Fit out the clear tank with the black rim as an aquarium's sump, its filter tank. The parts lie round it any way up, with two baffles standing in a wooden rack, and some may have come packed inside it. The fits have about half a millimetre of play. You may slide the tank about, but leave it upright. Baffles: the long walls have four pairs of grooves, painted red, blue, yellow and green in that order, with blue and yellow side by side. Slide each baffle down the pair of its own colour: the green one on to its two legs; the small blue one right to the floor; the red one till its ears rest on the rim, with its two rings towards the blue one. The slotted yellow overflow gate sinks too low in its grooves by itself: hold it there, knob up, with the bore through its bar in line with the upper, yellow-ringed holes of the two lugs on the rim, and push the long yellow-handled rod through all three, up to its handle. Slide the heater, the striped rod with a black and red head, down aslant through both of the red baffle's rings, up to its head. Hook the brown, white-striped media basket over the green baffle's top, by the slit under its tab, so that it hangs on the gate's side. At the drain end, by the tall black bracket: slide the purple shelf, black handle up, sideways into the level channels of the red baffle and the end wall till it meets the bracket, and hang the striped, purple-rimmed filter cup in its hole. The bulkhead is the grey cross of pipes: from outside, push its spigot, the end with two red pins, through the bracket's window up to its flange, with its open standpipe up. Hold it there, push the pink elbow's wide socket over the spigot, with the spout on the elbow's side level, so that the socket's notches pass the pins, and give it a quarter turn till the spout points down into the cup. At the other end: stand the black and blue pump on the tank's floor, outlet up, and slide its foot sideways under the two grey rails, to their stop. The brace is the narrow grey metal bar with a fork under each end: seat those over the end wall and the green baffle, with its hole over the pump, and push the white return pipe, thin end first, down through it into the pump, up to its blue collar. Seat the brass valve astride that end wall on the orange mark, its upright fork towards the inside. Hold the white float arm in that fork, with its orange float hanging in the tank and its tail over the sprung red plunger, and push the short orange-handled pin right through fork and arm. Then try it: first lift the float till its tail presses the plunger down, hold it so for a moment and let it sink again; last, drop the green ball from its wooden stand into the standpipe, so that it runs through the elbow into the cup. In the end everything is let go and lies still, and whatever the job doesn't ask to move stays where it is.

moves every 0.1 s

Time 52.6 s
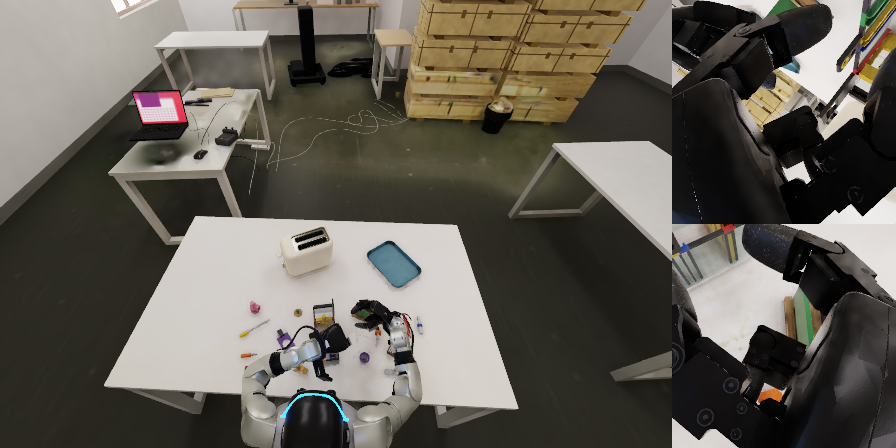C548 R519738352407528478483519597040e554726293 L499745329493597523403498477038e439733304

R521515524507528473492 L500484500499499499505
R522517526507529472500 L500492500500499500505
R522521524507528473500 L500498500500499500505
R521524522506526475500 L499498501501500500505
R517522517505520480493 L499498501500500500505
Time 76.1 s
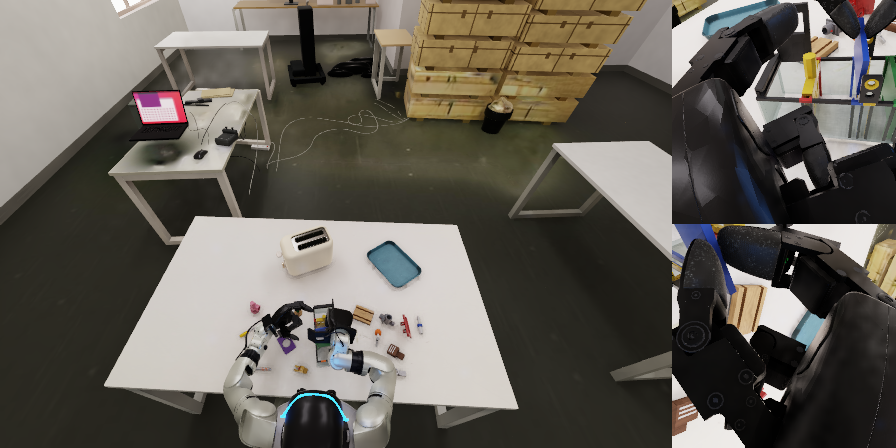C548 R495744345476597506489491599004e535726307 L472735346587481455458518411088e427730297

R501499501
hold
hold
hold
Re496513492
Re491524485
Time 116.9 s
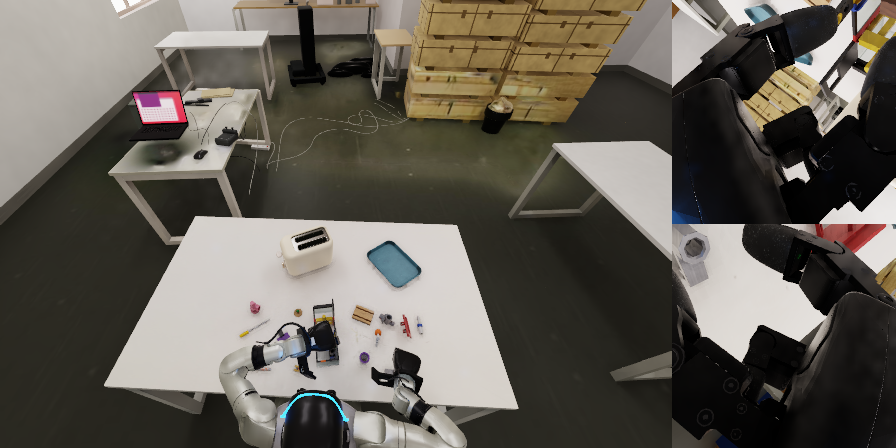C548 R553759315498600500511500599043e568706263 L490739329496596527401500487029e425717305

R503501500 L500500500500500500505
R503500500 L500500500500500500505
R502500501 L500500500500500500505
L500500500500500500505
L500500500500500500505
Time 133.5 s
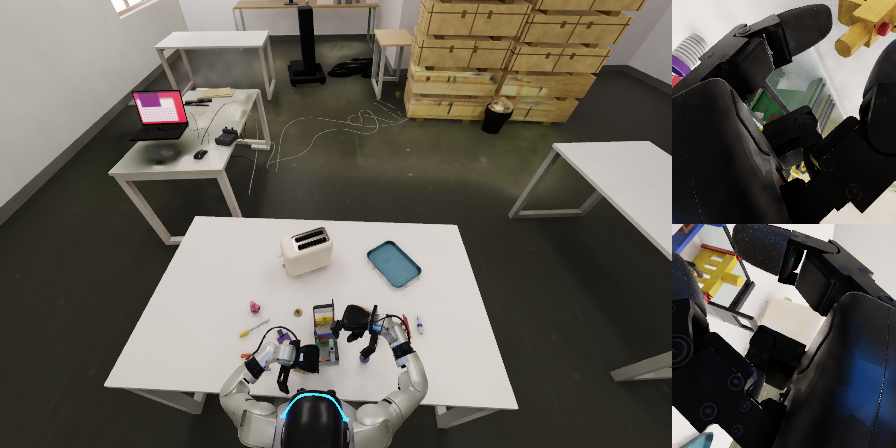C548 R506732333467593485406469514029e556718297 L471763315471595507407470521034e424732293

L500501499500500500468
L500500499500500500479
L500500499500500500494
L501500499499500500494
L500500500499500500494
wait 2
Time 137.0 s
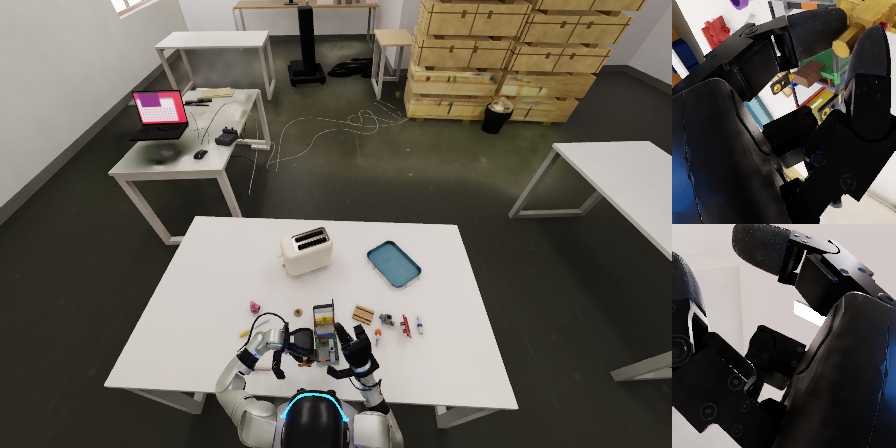C548 R503713334459513590471404501029e540746267 L475745318505598481401507509010e422727296

R498499498 L511460516478480467494
L511463516477479468494
L511467515476478469494
L510469516476478469494
L510471515476478470494
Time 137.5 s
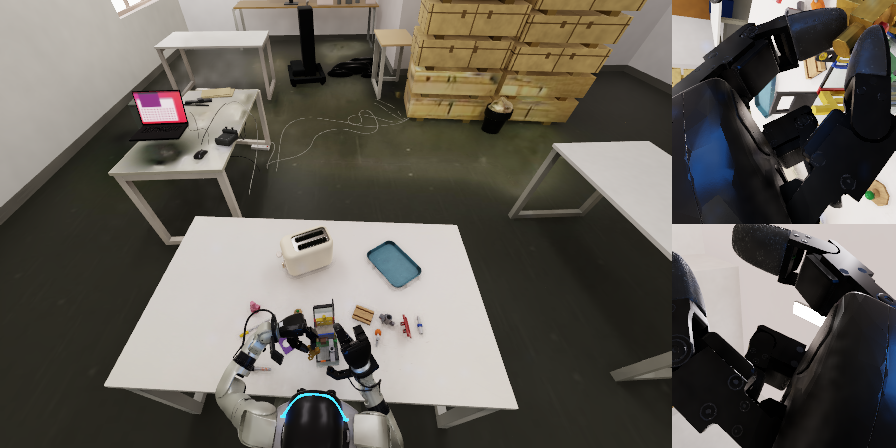C548 R503713333459513590471404500029e540746266 L480732324555572457416544468010e422729293

L510471515476478470494
L510471515476478471494
L510472514476478471494
L510473514476477472494
L510474513476478473494
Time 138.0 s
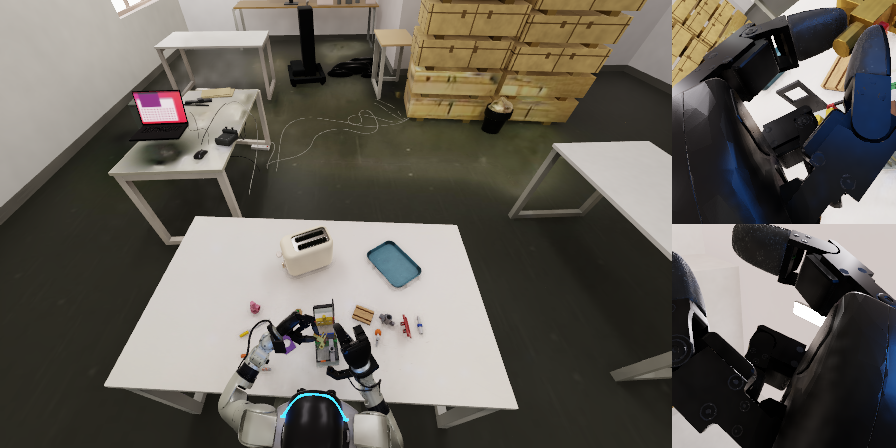C548 R503713333459513590471404501029e540746266 L484722331590523463457550425010e424736287

L509477513475478475494
L510480512474478476494
L510485511473478479494
L510489511473479481494
L509496509475482486494
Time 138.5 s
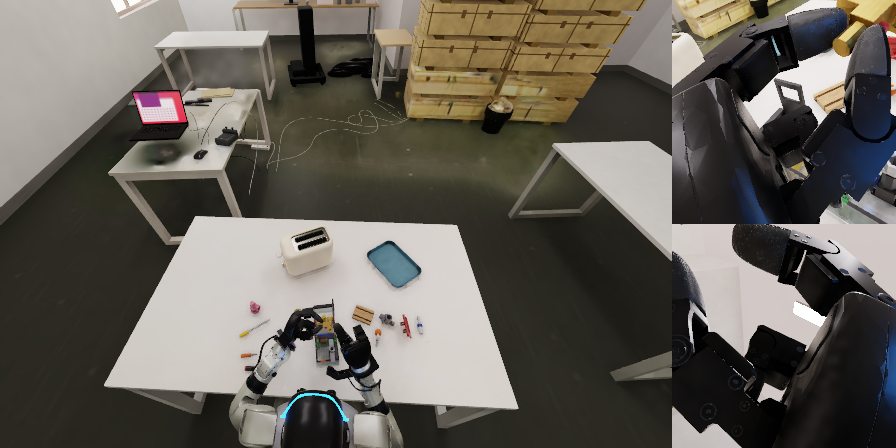C548 R503713333459513590471404501029e540746266 L488715337598481496500520402010e431742284

L508501507477485490494
L506503504482489494494
L505501503487492495494
L503499502492494497494
L503498501494495497494
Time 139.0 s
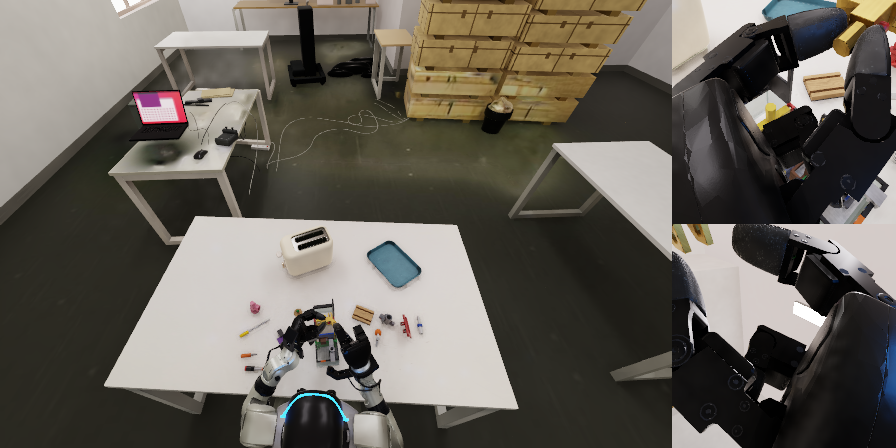C548 R503713333459513590471404500029e540746267 L490717340595474517516494402010e438746285

L502497500497497499494
L502496499
L501496498
L501496498
L502496498
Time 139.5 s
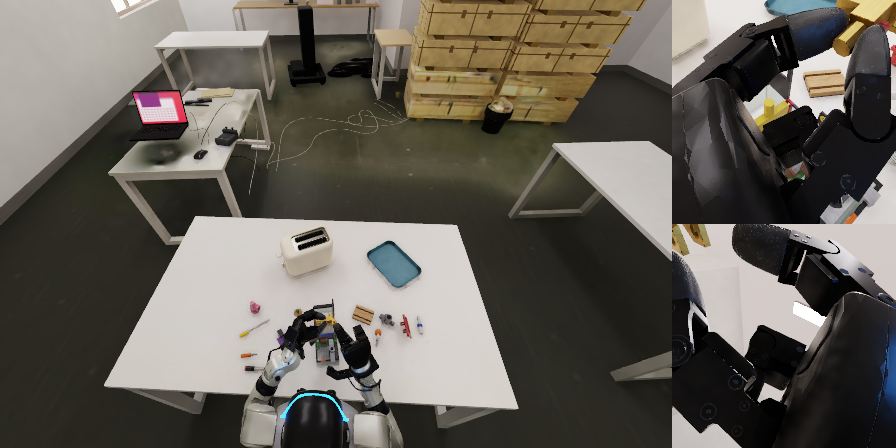C548 R503713333459513590471404500029e540746267 L490717340594474520518491402010e439746285

L501496498
L501497499
L501498499
hold
hold
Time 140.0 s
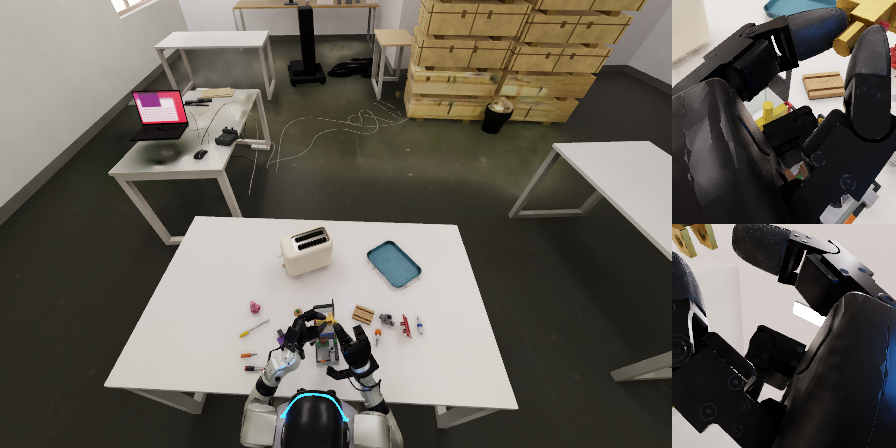C548 R503713333459513590471404500029e540746267 L491716340595474519518492402010e440746285

hold
hold
R498501504499499500500
R496502507499499501500
R495504509
R496506509497499501500
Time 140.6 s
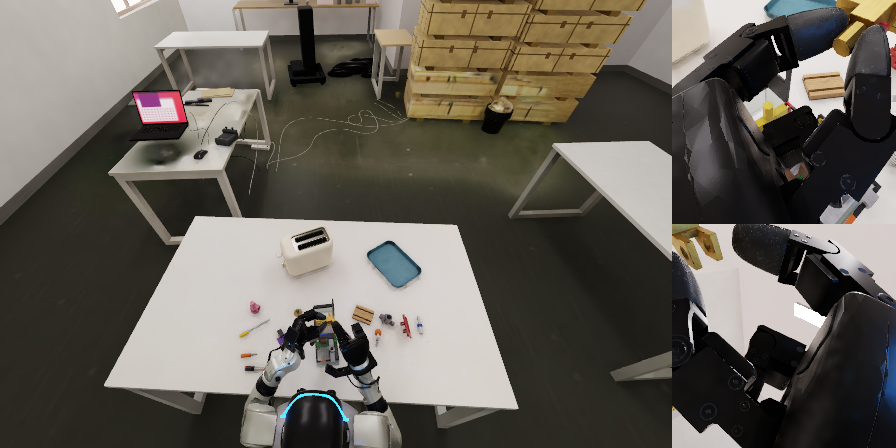C548 R502713335458512590472404500029e539747269 L491716340594474519518492402010e440746285

R497505509
R497504509
R497504509
R497504507
R499503505
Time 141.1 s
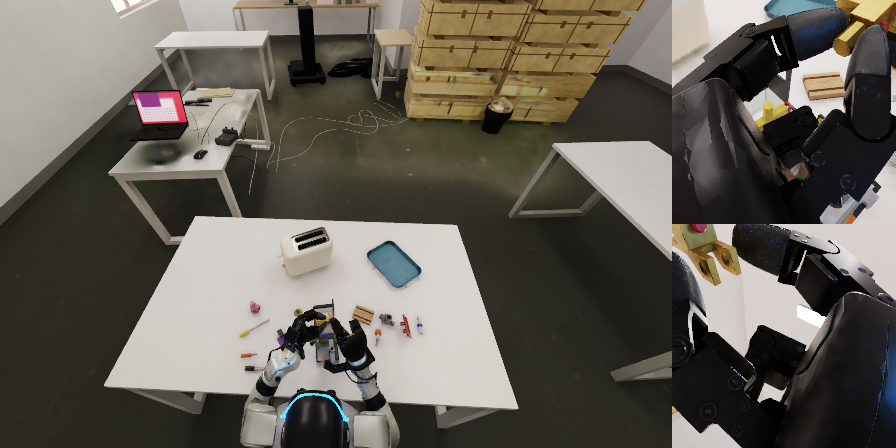C548 R500714338457513589472404501029e538747272 L491716340594474519518492402010e440746285

R500502502
R501502502499501501469
R501502501499501501468
R501502501499500501479
R501501501500500500486
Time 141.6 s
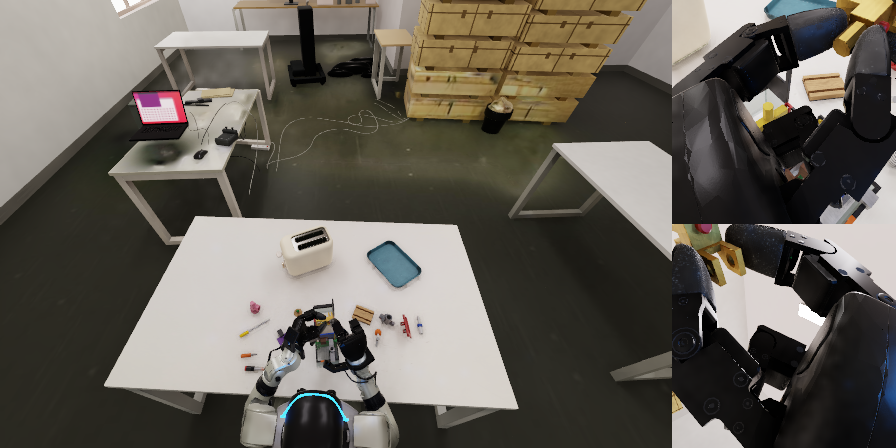C548 R500714338457513589473404501017e538747272 L491716340594473519518493402010e440746285

R501501501500500500487
R501501501500500500487
hold
hold
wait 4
L500500500500500500521
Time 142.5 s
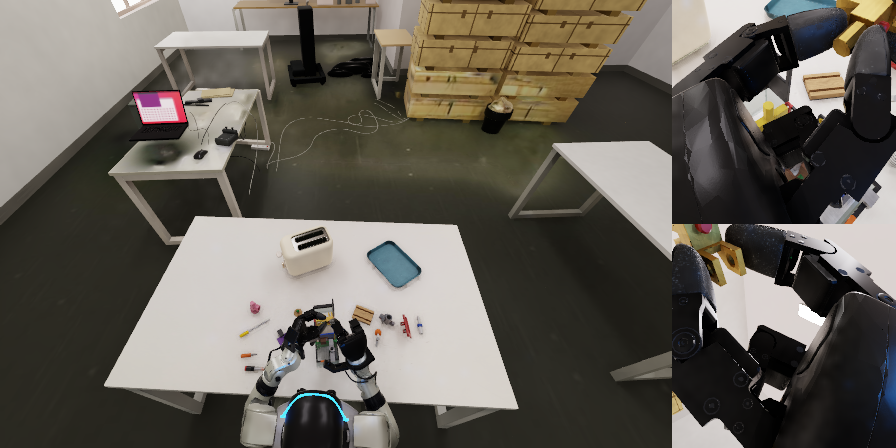C548 R500714338457513589473404501017e538747272 L491716340594474520518492402010e440746285

L500500500500500500521
L500500500500500500516
L500500500500500500511
R499498498 L500501501500500500509
R499498498 L500501500500500500507
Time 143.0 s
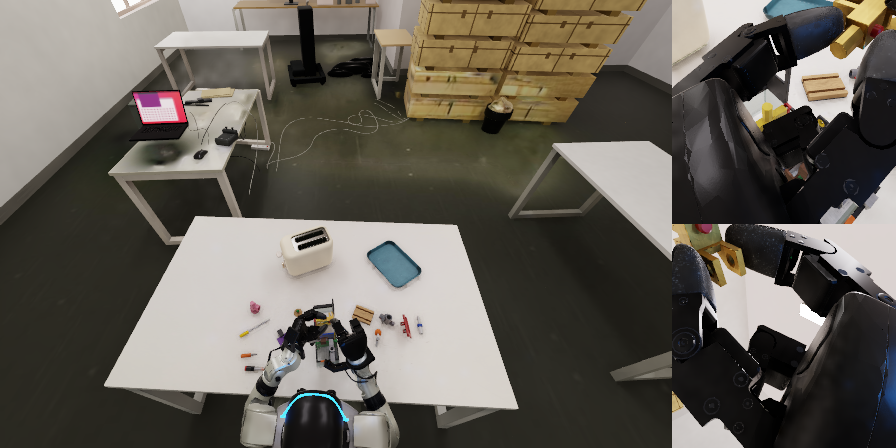C548 R500714339458514589472404502017e538747272 L491716339594473519517493402020e440746285

R499498499 L500501501500500500506
R499498499 L499501501500500500506
R499499499 L499501501500500500505
R499499499 L500501500500500500505
L499501500500499500505
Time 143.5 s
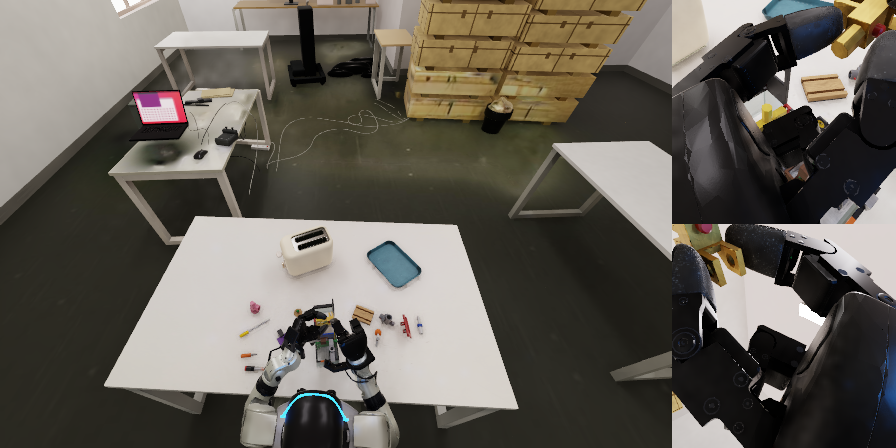C548 R500714339457514589473404502017e538747272 L491716340594473518517493402020e440746285

L500501500500499500505
L500500500499500500505
L500500500500500500505
L500500500500500500505
L500499500500500500505
